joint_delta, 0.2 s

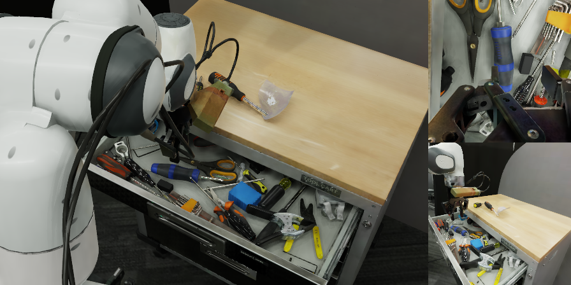R joints 18 10 0 -133 -1 143 -83, 485 160 -11, -3 -2 -100, -98 -21 3, 53. Camera -143 -313 889, 57 35 -74, 52 -85 0

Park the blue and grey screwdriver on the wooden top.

R495565504500503582457499
